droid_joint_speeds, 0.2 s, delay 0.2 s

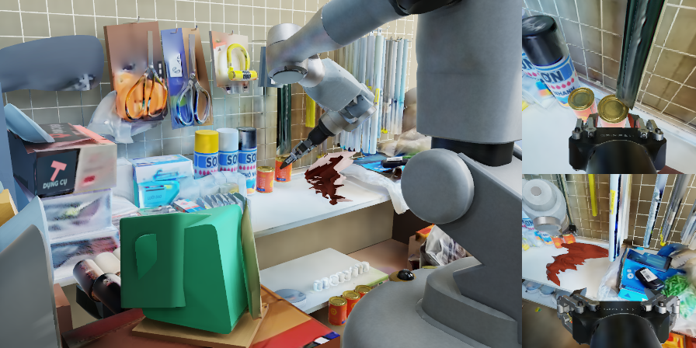R joints -111 76 71 137 17 -33 -40, 296 -317 186, 76 25 -60, 30 -95 -1, 104. L joints -11 -89 73 -71 -120 -25 -87, 590 -8 78, 62 36 -70, 50 -87 0, 55. Camera -462 875 394, 78 -58 -24, -60 -80 0

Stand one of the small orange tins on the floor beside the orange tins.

[0.00, 0.00, 0.00, 0.00, 0.00, 0.00, 0.00, 0.00, -0.01, -0.01, 0.02, 0.00, -0.02, -0.01, 0.00, 0.57]
